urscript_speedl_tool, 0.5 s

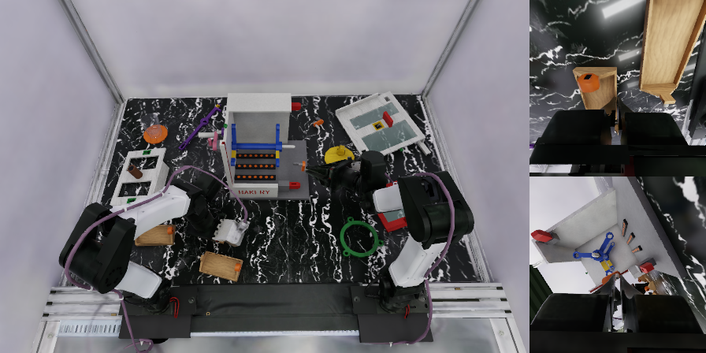R 128 855 539, -71 35 61, -1 86 -51, 8. L -186 935 365, 22 97 -10, -32 -2 -95, 3. Camera 959, -1 86 52, 100 1 0

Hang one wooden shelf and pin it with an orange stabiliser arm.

speedl(in_tool([0.000, 0.000, 0.000, 0.00, 0.00, 0.00]), a=5) # right
rq_move(255) # right
speedl(in_tool([0.126, -0.023, -0.059, 0.02, -0.23, 0.21]), a=5) # left
rq_move(255) # left
